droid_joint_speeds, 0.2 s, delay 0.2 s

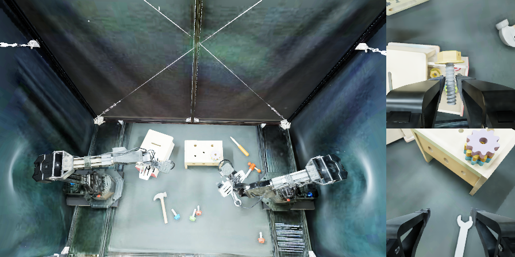R joints 12 -16 48 -45 46 92, 42 -158 126, 44 41 -80, 65 -76 -3, 64. L joints 13 -17 31 5 66 26, 87 190 178, 11 -15 -98, -96 26 -14, 10. Camera -218 13 1242, 44 -1 -90, 2 -100 2

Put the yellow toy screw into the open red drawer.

[0.00, 0.00, 0.00, 0.00, 0.00, 0.00, 0.00, 0.22, 0.07, 0.16, -0.05, -0.12, 0.32, 1.00]
